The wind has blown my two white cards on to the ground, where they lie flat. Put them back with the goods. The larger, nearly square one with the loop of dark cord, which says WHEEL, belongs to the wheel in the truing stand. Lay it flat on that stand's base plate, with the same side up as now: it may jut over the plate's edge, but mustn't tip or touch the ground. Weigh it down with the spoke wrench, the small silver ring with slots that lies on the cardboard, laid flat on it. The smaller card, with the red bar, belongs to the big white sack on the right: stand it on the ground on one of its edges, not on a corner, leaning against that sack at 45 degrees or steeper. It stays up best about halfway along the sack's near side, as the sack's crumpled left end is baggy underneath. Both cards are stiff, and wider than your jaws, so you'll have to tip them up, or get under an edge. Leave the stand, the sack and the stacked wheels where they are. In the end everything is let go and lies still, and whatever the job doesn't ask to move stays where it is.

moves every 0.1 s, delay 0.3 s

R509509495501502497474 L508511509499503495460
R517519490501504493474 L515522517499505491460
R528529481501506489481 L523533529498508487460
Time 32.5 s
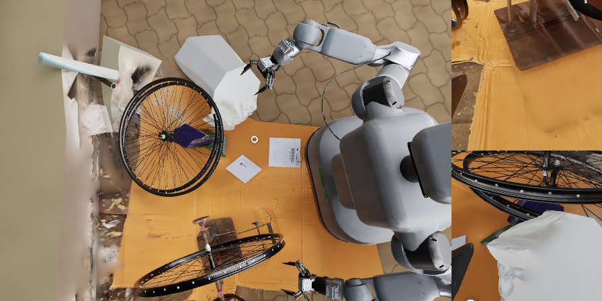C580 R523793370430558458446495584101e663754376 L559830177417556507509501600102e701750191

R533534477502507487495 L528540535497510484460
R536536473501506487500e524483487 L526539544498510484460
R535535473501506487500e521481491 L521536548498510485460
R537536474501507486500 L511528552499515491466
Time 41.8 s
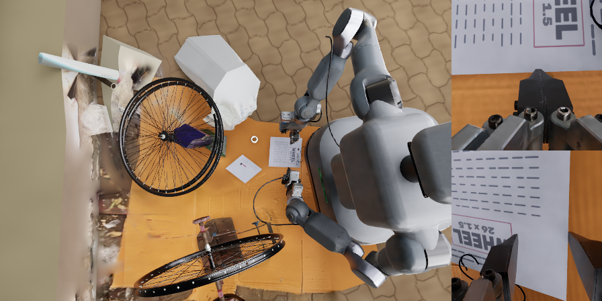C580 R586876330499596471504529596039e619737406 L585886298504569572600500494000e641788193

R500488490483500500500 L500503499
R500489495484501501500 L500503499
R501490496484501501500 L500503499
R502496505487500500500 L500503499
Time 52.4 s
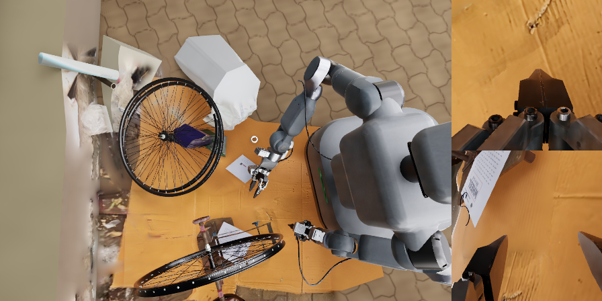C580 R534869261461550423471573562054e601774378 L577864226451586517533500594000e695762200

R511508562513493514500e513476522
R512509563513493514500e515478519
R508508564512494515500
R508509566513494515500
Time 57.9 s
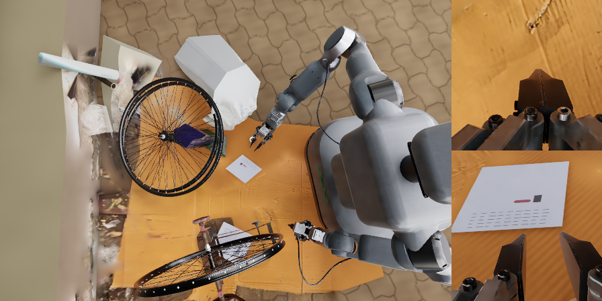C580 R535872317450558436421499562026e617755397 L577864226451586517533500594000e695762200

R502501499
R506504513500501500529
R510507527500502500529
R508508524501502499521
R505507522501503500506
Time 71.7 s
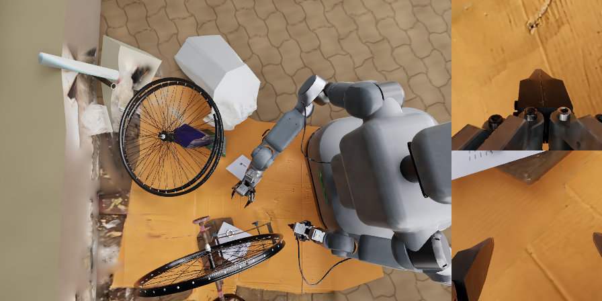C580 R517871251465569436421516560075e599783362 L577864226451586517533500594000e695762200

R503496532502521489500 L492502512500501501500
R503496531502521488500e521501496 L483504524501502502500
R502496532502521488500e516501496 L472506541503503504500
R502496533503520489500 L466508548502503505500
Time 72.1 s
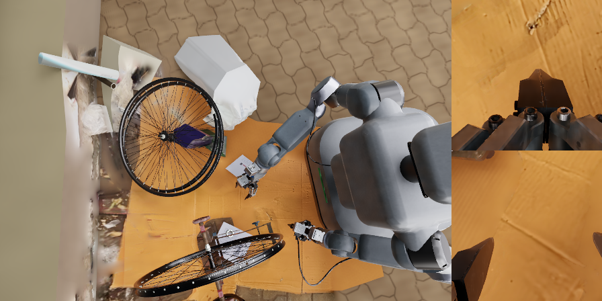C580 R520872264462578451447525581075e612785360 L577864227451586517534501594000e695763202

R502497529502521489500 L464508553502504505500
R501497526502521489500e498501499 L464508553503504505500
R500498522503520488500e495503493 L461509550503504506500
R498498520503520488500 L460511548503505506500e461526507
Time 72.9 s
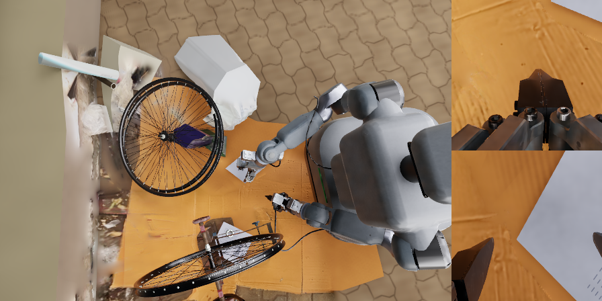C580 R526873287474594480512524596075e620788353 L549870262442577527542500591000e673782213

R503512512503519489500 L455518525501507503500e444514496
R502510507502516491500e483503494 L461515522501506503500e447510492
R501507505501512493500e480499507 L472513516500505502500
R499505507502508495500 L479511513500504501500
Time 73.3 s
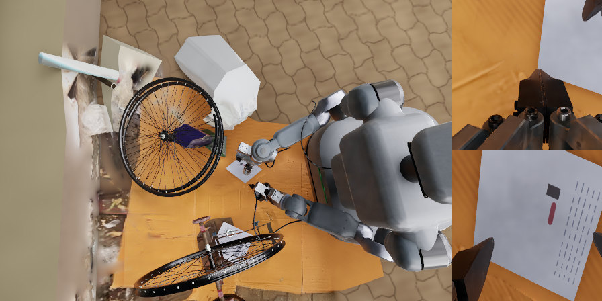C580 R529877297486598490540515590075e619790347 L531875274441573534550500587000e655790215

R499503502501506497500 L487506511
R499502500500504498500e487497511 L491504507e481500491
R498500500e488496514 L496502505e487500490
R496499503 L499501503
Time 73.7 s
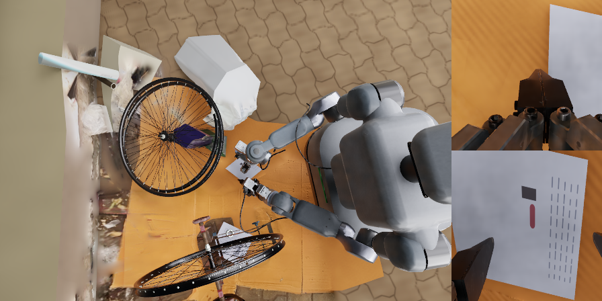C580 R531881299496600495558507581075e613790346 L518880281440570539555500583000e638793214

R498498498 L501500503
R498498499 L500500502
R498499500 L500500502
R498499500 L500500502
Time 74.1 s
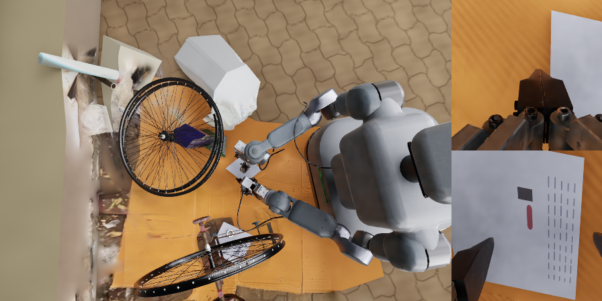C580 R531881300497600495560506580075e610790348 L516880282441570540556500583000e634793212

R498499500 L500500502
L500500502
hold
hold
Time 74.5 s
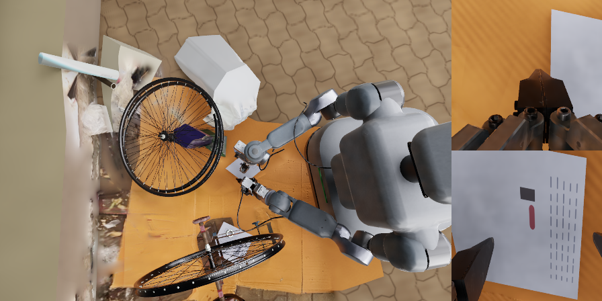C580 R530881299497600495560506580075e610790348 L516881282441570539556500583000e634793212

hold
R500502500 L500502501501501501500
R500505500500501500500 L501504502
R501506501e493496512 L502506500
R501506502e491495514 L501506501e491499490
R500507504501500501500 L500506503e488499488
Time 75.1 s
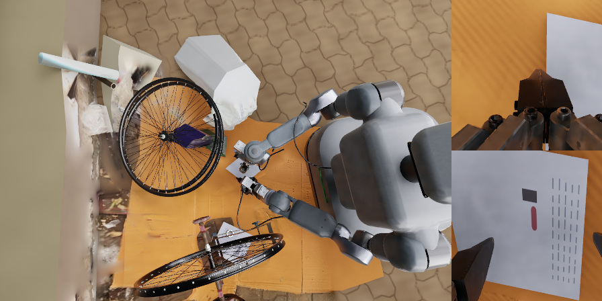C580 R530881299497600494560507580075e610789349 L516881283441569541557500582000e633793212

R501506501 L500506500499502501500
R503504501 L502506499
R502502501e495497507 L501507498
R502502500e494497508 L501506499
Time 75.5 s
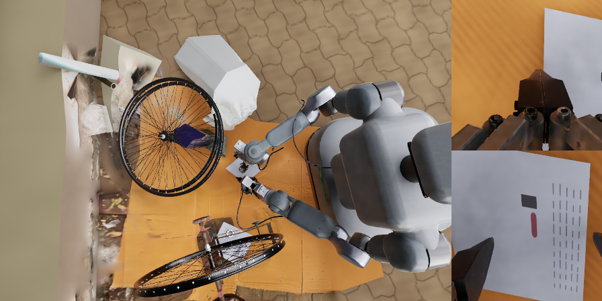C580 R529883300496600494561507579075e607788352 L516883284440569541557500582000e631792209

L501504500e492498492
L501503500e491498490
L501505497
L502505497
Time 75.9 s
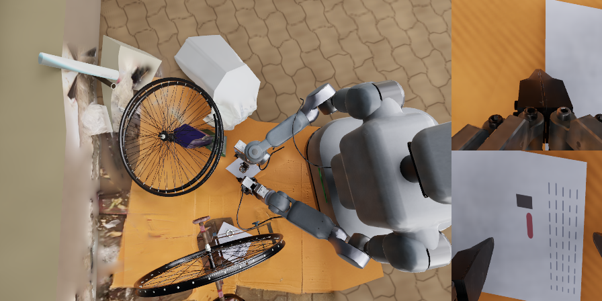C580 R530884300496600495561507579075e607788354 L516885284441569541557500582000e630792209

Re493497508 L503505498
L500500500
R500500500
R501500498
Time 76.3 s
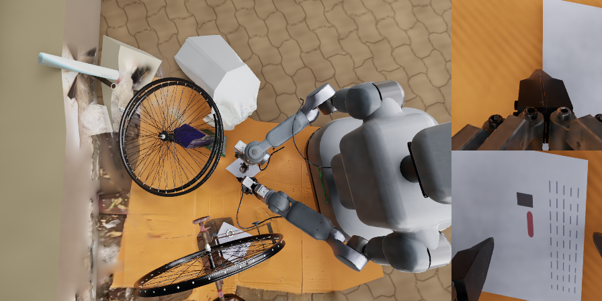C580 R530884300496600494561507579075e606788354 L517886284440568542558500582000e628792207

hold
L501503499
L501505499
L502504499
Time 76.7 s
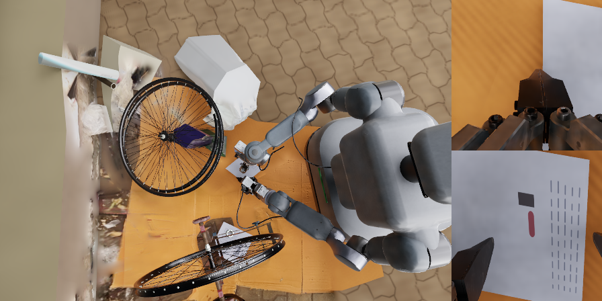C580 R530884300496600495561507579075e605787355 L517886284441569542558500582000e628792207

L503504498
L503504498
L503504498
L503504498
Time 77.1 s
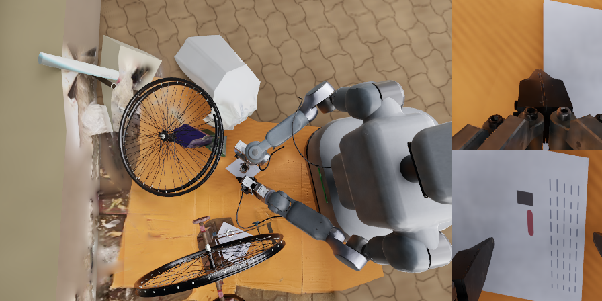C580 R530884300496600495561507579075e605787355 L516886285440568542558500582000e627792207

L503504499
L503504499
L503504498
R500502501 L503504498
R499504502 L503504498
R500505503 L503504498
R500504502 L503504498
R501503501 L503504498
R500503501 L503504498
R500503501 L503504498
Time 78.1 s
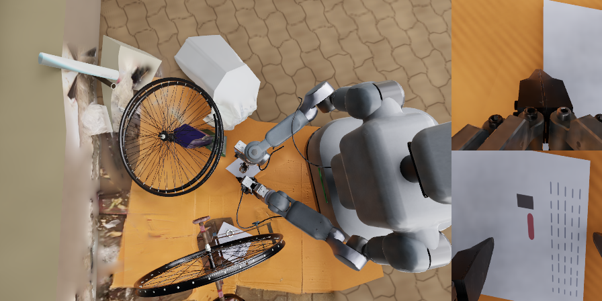C580 R530885300496600494561507579075e605787355 L516886285440568542558500582000e627792207

R500503501e495498504 L503504498
R501503500e495498504 L503504498
R500500500 L503504498
L503504498
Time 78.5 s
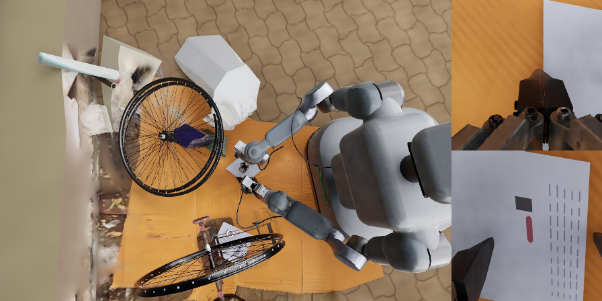C580 R530886300496600494561507579075e604787355 L516886285440568542558500582000e627792207

L503504498
L503504498
L503504498
R500501500500500500466 L503504498
R500501500500500500466 L503504498
R500500499499500500475 L503504498
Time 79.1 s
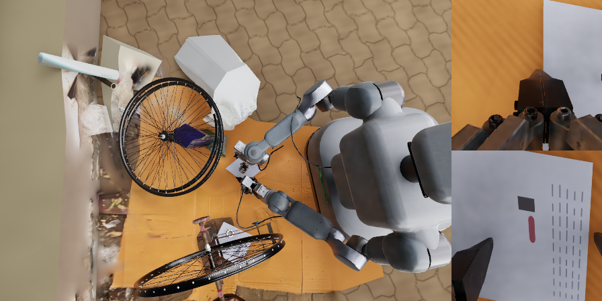C580 R530886300496600494561507579076e603786356 L516886285440568542558500582000e627792207

R500500497499500501491 L504504500
R499499496 L504504500
R500499496 L504504500
R499499495 L504504500
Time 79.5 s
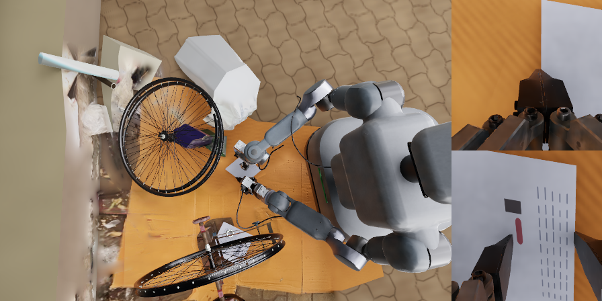C580 R530885301496600496561505579046e603786357 L516886284440568542557501582000e627792207

R499497495 L504504500
R499496495498500501500 L504504500
R499492495495500503500 L504504500
R498488496493500505500 L504504500
R497486496492500506500 L504504500
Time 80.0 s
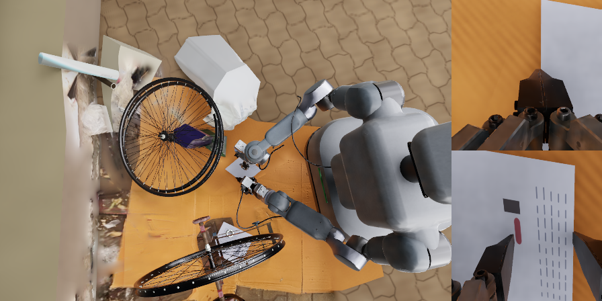C580 R530885301496600496561506579044e604786358 L516886284440568542557501582000e627792207

R497486495491500506500 L504504500
R497486495489500508500 L504504500
R497485495488500510500 L504504500
R498485495487500510500 L504504500
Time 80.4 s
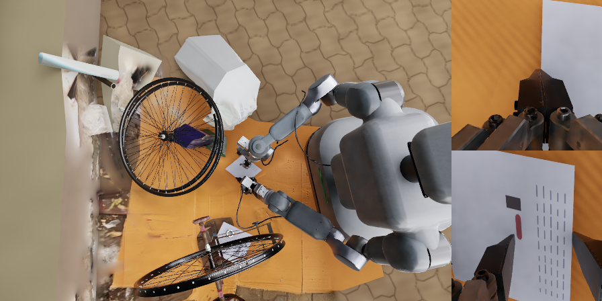C580 R531882301490599487561516578044e609784363 L516886284440568542557501582000e627792207

R498486495487500510500 L505504500
R498487496487500510500 L505504500
R499488497487500510500 L505504500
R500491500488500509500 L505504501
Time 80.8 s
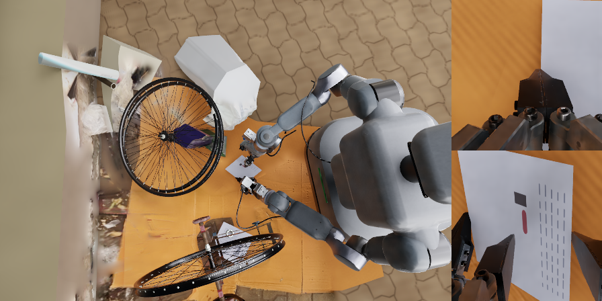C580 R530878301479594474558533575044e617780370 L516886284440568541557501582000e627792207

R502494503489500508500 L505503501
R502496504489500508500 L505503500
R502497505490500508500 L504504500
R502497505490500509500 L504504500
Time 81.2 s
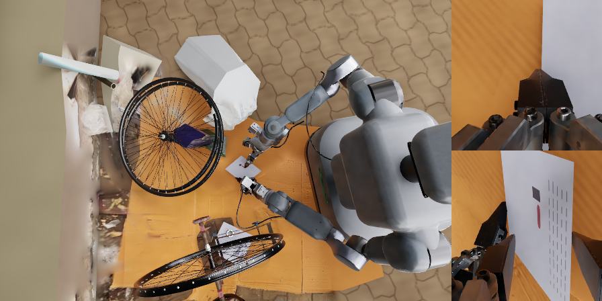C580 R529872298465582454550558564043e625774377 L515886284440568541557501582000e627792207

R502497504489500509500 L504503500
R503498505489500508500 L504503500
R502499505489500508500 L504504500
R501503503495501504500 L504504500
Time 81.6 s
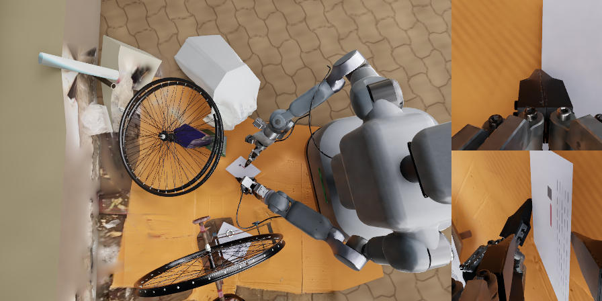C580 R529869298455567441541574553043e630771380 L516886284440568542557501582000e627792207

R501507501 L504503500
R499503496 L504503500
R497503496 L504504500
R497504496 L504504500
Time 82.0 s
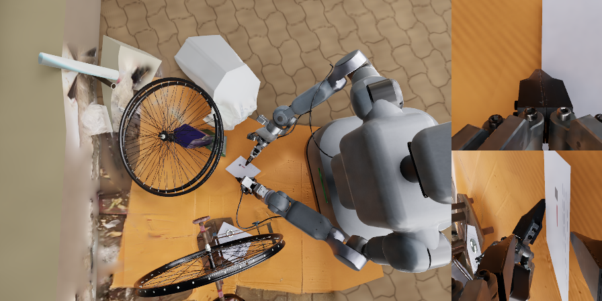C580 R529869299449556435534583544043e631770380 L516886284440568542557501582000e627792207

R498503496 L504503500
R499502498 L504503500
L504504500
L504504500
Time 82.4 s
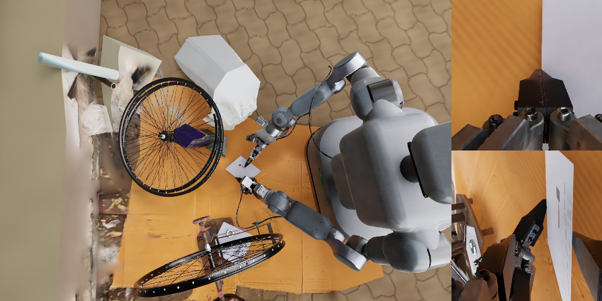C580 R528870297449556435535583544043e631772378 L516886284440568542557501582000e627792207

L504503500
L504503500
L504504500
L504504500
L504503500
R501504501500499500460 L504502500
R502509503500499500460 L504501500
R503511505500500500469 L504498498
R504510505500500500488 L504494496
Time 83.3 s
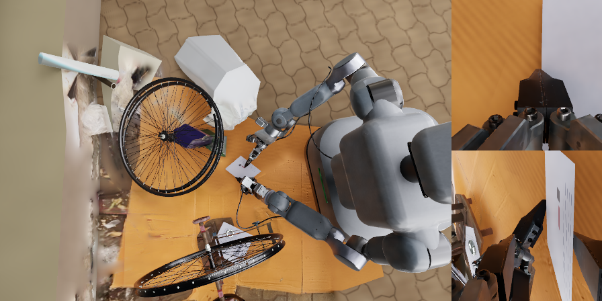C580 R528870297449556435534583544037e630772378 L516886284440568542557501582000e627792207

R508492509 L509487491500499499500e507496481
R512477515 L512480489500498499500e512495477
R522472529503501497500 L518471485498497498500
R530473537505502495499 L523465485498496497500
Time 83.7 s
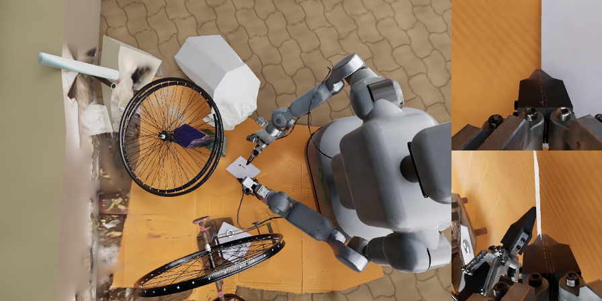C580 R529873299449556434534583544001e631771379 L518885283441570541557500582000e629792205

R538478542509503491499 L520464486499496498500
R540480543513503488499 L515468487499496498500
R540480543513502488499 L511475490500497499500
R539480542511502489499 L507479493500497500500e508495488
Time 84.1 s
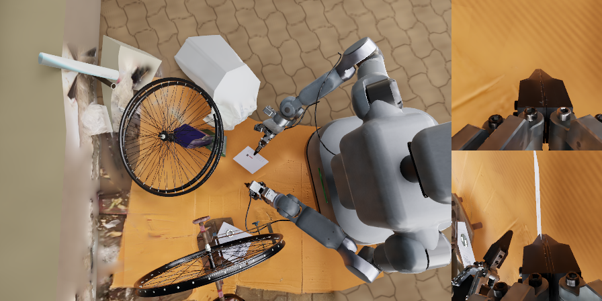C580 R537865310451561438539579547001e637761387 L527878276444574536554500584000e636790197

R538483545511503489499e515453515 L504486494e502496489
R536485547512503489499e513455511 L501489498
R530487551511503489499 L499493499
R525489555511502490499 L498496499
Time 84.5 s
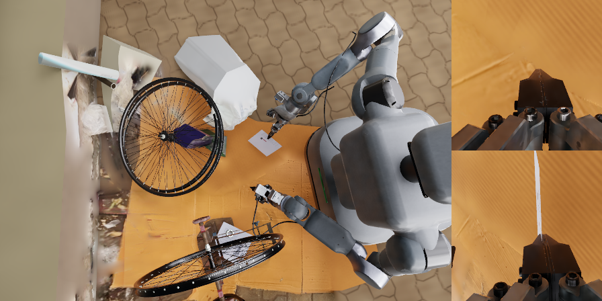C580 R556859332463581455556558559001e643738399 L533869271445577532549499587000e643787192

R519493559510502491499 L497497500
R514496560509502491499 L497497500e492499494
R508499565509502492499 L497497500e491498492
R504501567509502492499e493488504 L497497499
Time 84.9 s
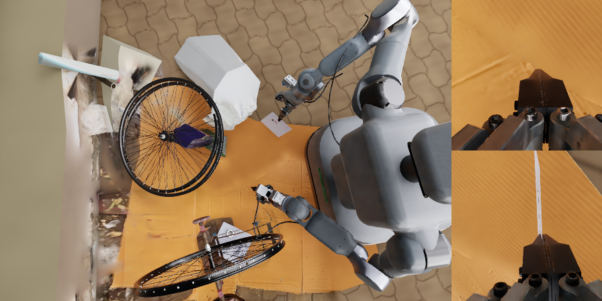C580 R569855353475592470566539564001e646722403 L534868271444577532550500587000e644787191

R500502567510503491499 L499498500
R496502567511503491499
R488502565509502492499
R482503564508502493499 Le490498492
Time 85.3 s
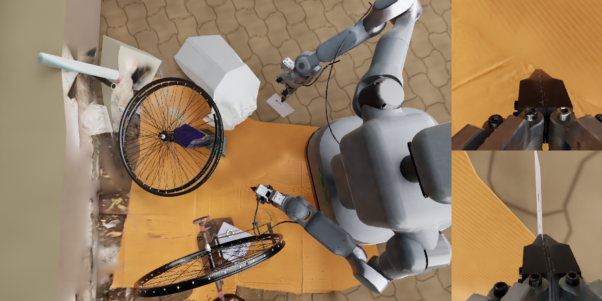C580 R573855379487598482572522566001e643715405 L534867271444576532549500587000e642786189

R471503562507502495499e451493512 Le488497491
R468504559506502496499e442490511
R464504557506501496499
R462505555506501496499
